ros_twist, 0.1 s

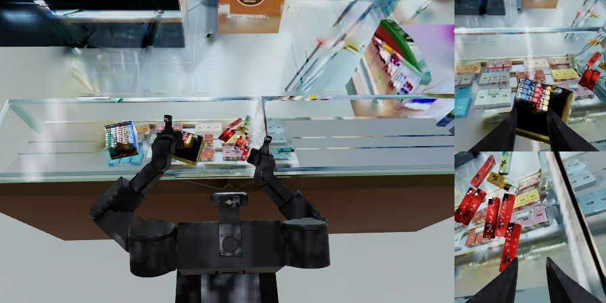R 473 -143 53, 65 10 -75, -21 -93 -30, 31. L 510 208 179, 76 -14 -64, -12 -99 7, 33. Camera -146 20 1181, 49 -2 -87, -3 -100 1

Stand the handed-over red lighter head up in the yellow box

right_twist: {linear: {x: 0.008, y: 0.039, z: 0.022}, angular: {x: -0.69, y: -0.09, z: -0.09}}
right_gripper: {position: 0.036}
left_twist: {linear: {x: 0.000, y: 0.000, z: 0.000}, angular: {x: 0.00, y: 0.00, z: 0.00}}
left_gripper: {position: 0.034}
